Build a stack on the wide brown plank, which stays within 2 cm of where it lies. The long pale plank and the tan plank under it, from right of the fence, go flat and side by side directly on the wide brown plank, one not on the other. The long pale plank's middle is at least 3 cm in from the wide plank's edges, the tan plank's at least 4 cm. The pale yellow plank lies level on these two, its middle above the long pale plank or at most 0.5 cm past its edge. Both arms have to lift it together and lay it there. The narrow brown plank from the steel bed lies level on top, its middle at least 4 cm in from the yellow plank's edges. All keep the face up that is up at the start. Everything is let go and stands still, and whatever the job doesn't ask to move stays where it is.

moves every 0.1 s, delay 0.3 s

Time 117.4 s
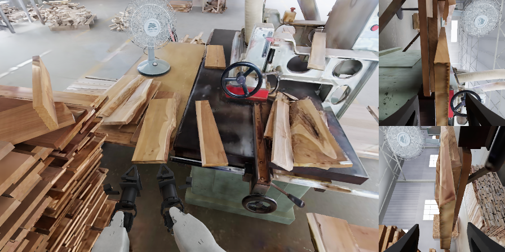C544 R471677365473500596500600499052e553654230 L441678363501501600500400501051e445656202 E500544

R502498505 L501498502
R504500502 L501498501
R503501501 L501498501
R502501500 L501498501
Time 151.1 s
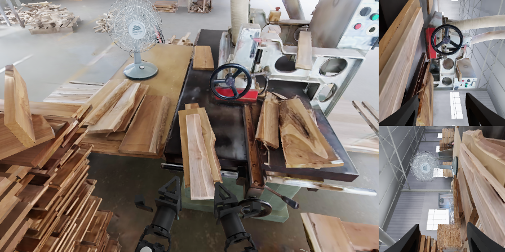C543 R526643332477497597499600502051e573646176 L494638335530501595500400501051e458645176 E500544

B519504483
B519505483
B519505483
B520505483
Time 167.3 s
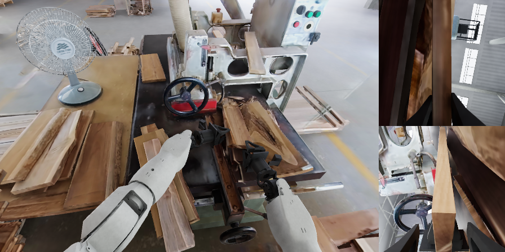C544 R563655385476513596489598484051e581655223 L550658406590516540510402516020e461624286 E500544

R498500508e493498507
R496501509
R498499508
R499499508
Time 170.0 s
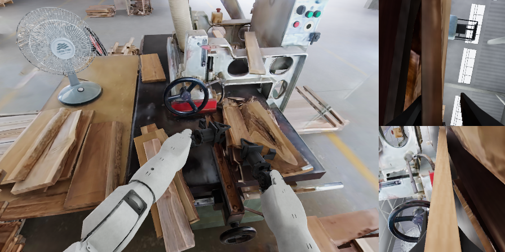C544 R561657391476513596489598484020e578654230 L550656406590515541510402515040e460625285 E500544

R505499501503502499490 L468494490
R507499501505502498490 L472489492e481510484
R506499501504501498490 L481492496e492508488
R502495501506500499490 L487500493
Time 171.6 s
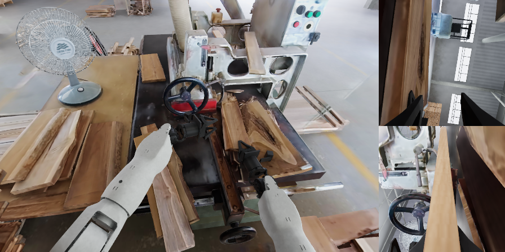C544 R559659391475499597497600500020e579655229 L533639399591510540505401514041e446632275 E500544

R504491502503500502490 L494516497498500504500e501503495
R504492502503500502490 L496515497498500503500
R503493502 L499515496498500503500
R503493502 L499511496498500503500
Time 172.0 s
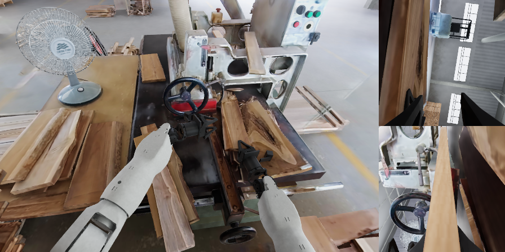C544 R559659391475498597497600501020e580654230 L531638400590510541505401514041e446632274 E500544

R503494501 L498507498
R502495501 L498501500
R502495501
R502496501
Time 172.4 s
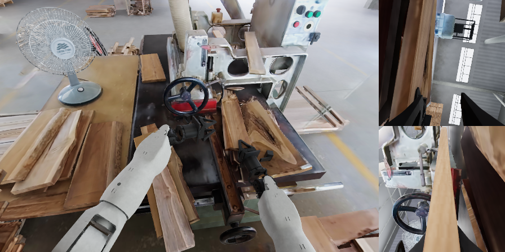C544 R559659391475497597496600502020e580654230 L531642398590514540508402516041e446633274 E500544

R501496501
R500494486 L499497494502499501500
R499492471 L498495487504497502500
R496490463 L497494483505497503500
R494490460 L494498482504496503500
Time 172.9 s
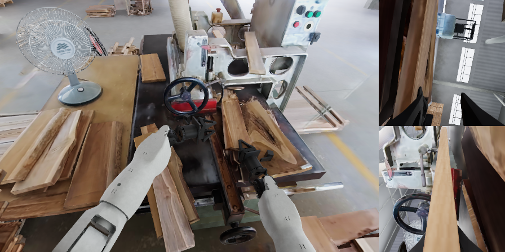C544 R560658391475497597496600502020e580655227 L532642398590514541508401515041e445634272 E500544

R492490461 L493497483504496503500
R492485463 L495495483504497503500
R493485463e493499463 L496496483504497503500e495510479
R494486462e492497462 L495494483504496503500e496510478
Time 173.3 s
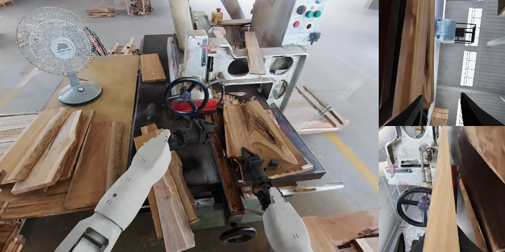C544 R560658376475499597496600500020e581656215 L531639391588514546511401509041e442637266 E500544

R494486463 L497496483504496502500
R489487462 L499497481504497502500
R489487461 L497497481504496503500
R490486462 L495495483504496503500
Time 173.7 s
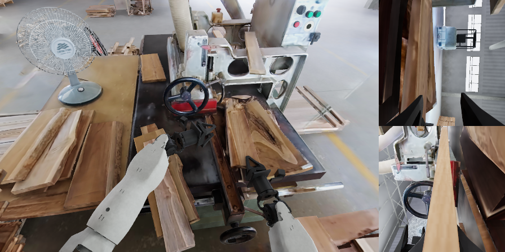C544 R562655361477498597497600501020e581655200 L529637385584514552515401503041e438641258 E500544

R490487462 L496495483504497503500
R491486461503499500490 L496495483504497503500
R492486462503500500490 L496495483504497503500
R491485461e491487462 L496496482504496503500
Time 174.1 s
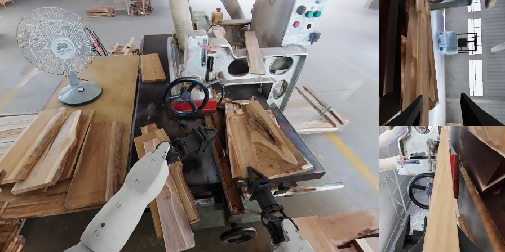C544 R560653349476498597496600501020e581653188 L529635379581514557518402499041e436643252 E500544

R491486462e490486462 L495497483504496503500
R491486464 L496496484504497503500
R493488476 L497498489502498502500
R494488481 L497498492502498502500
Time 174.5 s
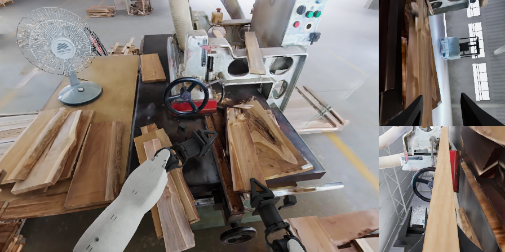C544 R559651335476498597497600501020e581649175 L528633373578514561522403493041e433644246 E500544

R494487483503499500490 L498497492
R494485482503499500490 L498497492502499501500
R494487484 L498498493501498501500
R494489487 L498499495
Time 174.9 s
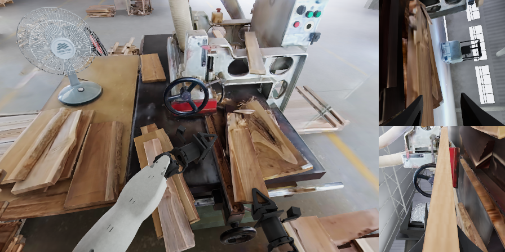C544 R558650327476498597496600501020e580645166 L527632369576513564525404491041e431645243 E500544

R494489489 L499499495501499501500
R494488490 L498499496
R494488490503499500490 L498498496
R494488490503499500490e493494490 L498498496501499501500
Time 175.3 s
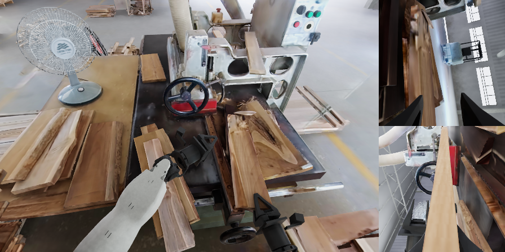C544 R558649322476498597496600501020e581643161 L527631367574513566526404490041e430645240 E500544

R494488491e493494492 L499498496
R495489494 L499500497
R495489497
R495489499
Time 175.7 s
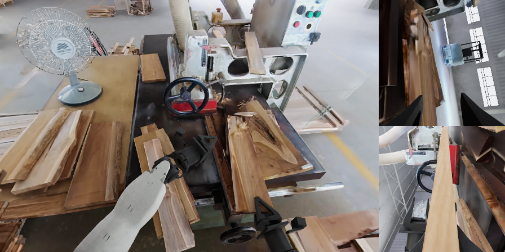C544 R558649320476498597497600501020e580642159 L526630366574513566527404489041e430645239 E500544

R495488499
R496490499
R498495499
R498499499
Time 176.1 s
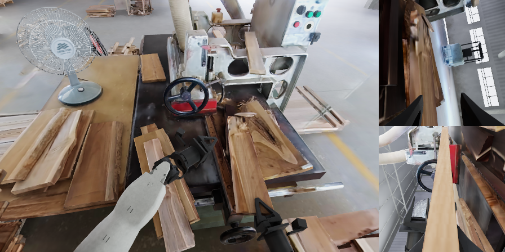C544 R558648319476497597497600503020e580641158 L526631366574513566527404489041e429645239 E500544

hold
hold
hold
hold
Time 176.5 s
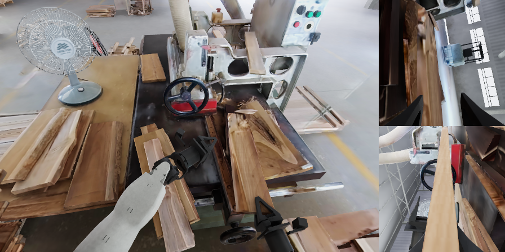C544 R557646319476495597497600504020e580641158 L526631366574513566527404489041e429645239 E500544

hold
Le500499499
L499499498500499499500e500500497
L498500496500498498500e501501492
L496502493500497497500e501503488
L495505491499497497500e502504484
L494504490499496496500e503505481
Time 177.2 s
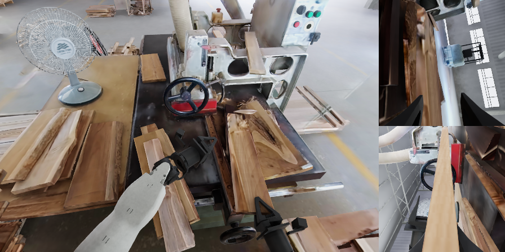C544 R557646319476495597497600504020e579641158 L526632364572513568527404490041e429646237 E500544

L492503489499495495500e503505478
L492504486499494494500e503505474
L491505484499494494500e504506471
L490506483499493494500e505505469
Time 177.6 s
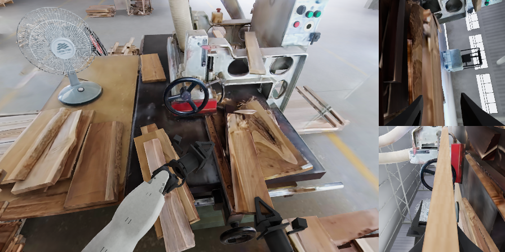C544 R557646319476495597497600504020e579641158 L522634361568510572523403492041e430648229 E500544

L487506482499492493500e504504467
L486506481499492493500e504503466
L485506480499492494500e505502464
L483506480499491495500e505501464
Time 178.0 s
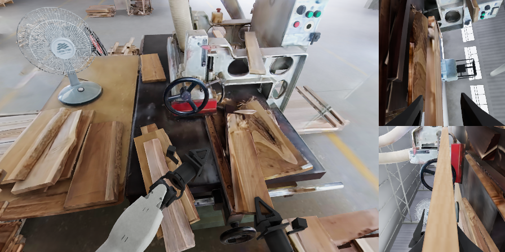C544 R557646319476496597497600504020e579641158 L518636355562506578517402495041e430649219 E500544

L483505480499491494500e505500464
L482505479499491494500e505499464
L481505480499491495500e505498465
L481504480499491496500e504497466
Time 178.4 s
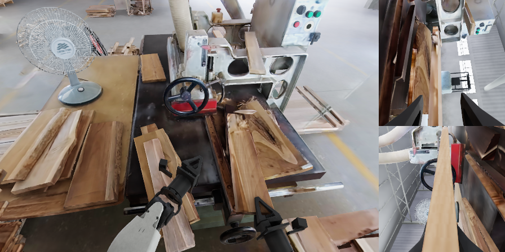C544 R557646319476496597497600504020e579641158 L511638348553503585510401497041e432650206 E500544

L481503480499491496500e504496468
L481503481499492497500e504495469
L482503482499492497500e504494471
L484502484499493497500e504494474
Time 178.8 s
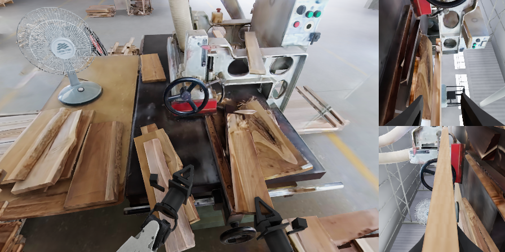C544 R557646319476496597497600504020e579641158 L504640340541501591505400499041e433649194 E500544

L486500485500494498500e504494477
L487500488500494498500e503495481
L489500490500495498500e503495485
L493499493500497499500e503496489
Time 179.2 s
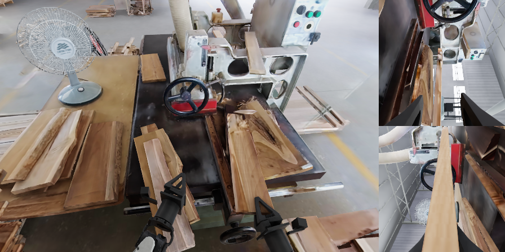C544 R557646319476496597497600504020e579641158 L496642333532501595502400501041e434648183 E500544

L495498496e503498493
L498497499e502499497
L499497500
L499497501
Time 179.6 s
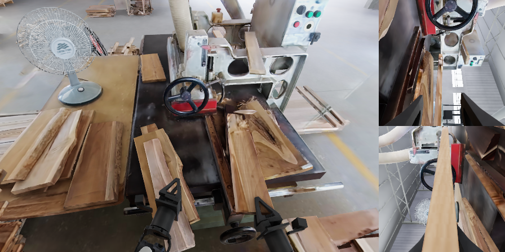C544 R557646319476496597497600504020e579641158 L494643331528502596501400501041e434647179 E500544

L499497501
L499497501
L500498501
L500498500
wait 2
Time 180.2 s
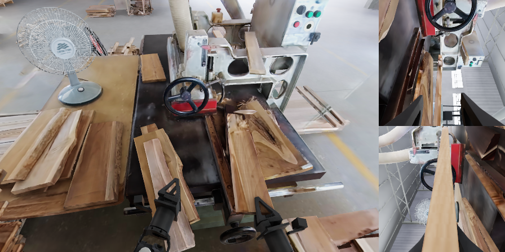C544 R557646319476496597497600504020e580641158 L494642331528501596501400501041e435646178 E500544

hold
B498502506
B495503511
B493504516
B490504518
B489504519
B489504520
B489505520
B489505519
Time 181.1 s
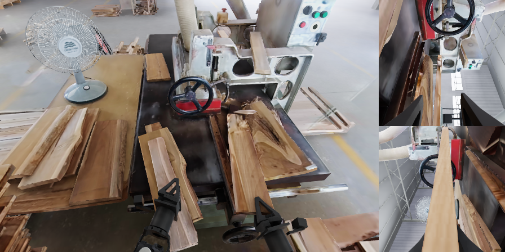C543 R551644318476496597497600504020e573639157 L487640329528501596501400501041e428645177 E500544

B489505519
B489505519
B489505519
B489505519
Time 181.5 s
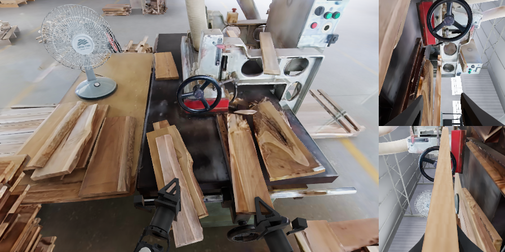C544 R551647317476496597497600504020e573642156 L488643329528501596501400501041e428648177 E500544

B489505519
B489505519
B489505519
B489505519
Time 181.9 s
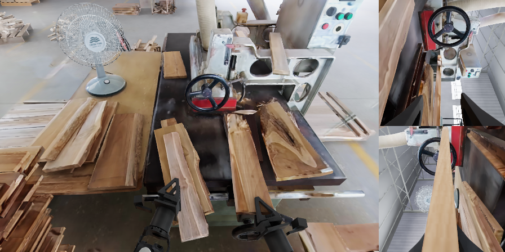C543 R553645318476496597497600504020e575639157 L489640330528501596501400501041e430645178 E500544

B489505519
B489505519
B490505519
B490505519
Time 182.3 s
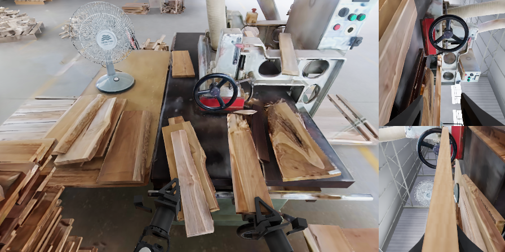C544 R553645318475496597497600504020e577639157 L489640329527501596501400501041e432645176 E500544

B490505519
B489505519
B489505519
B489505519
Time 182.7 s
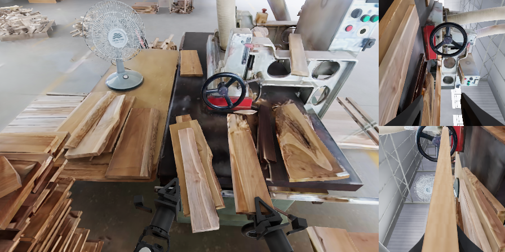C544 R548644321476496597497600504020e569638160 L484639332528501596501400501041e425644180 E500544

B489505519
B489505519
B489505519
B489505519
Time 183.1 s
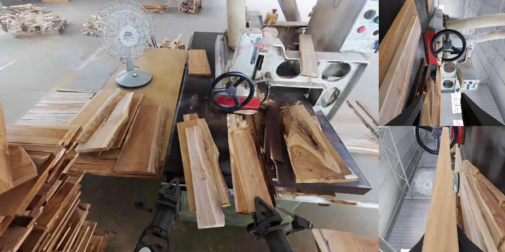C543 R553647320476496597497600504020e575642159 L490642332528501596501400501041e431647180 E500544

B489505519
B490505519
B490505519
B490505519
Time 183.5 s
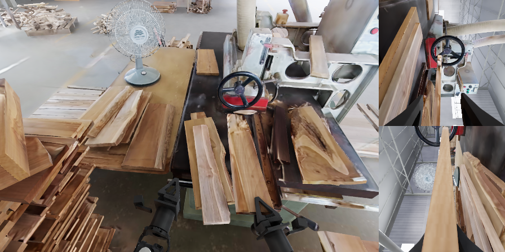C543 R551645315476496597497600504020e573640154 L487641327528501596501400501041e428645175 E500544

B489505519
B489505519
B489505519
B489505519
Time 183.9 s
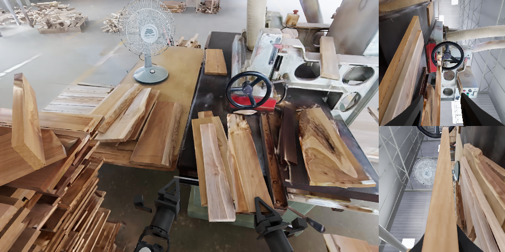C543 R552647320475496597497600504020e575642159 L489643331527501596501400501041e431648178 E500544

B489505520
B489505519
B490505519
B490505519
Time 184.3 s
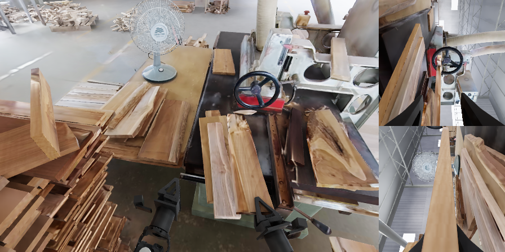C544 R553648317475496597497600504020e576643156 L489644328527501596501400501041e431648176 E500544

B490505519
B490505519
B489506519
B489506519
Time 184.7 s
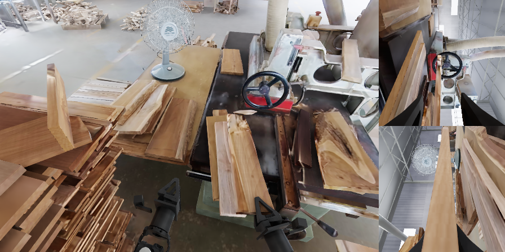C544 R552643317475496597497600504020e575638156 L488639328527501596501400501041e430644175 E500544

B489506519
B489505519
B490505520
B490505520
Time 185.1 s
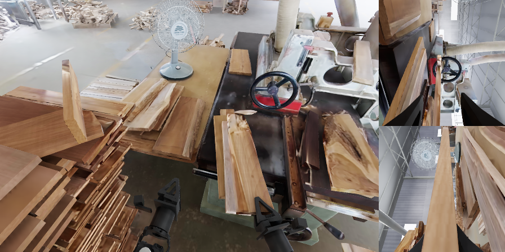C544 R552648316474496597497600504020e576643156 L488644327527501596501400501041e432648174 E500544

B490505520
B490505519
B490505519
B490505519
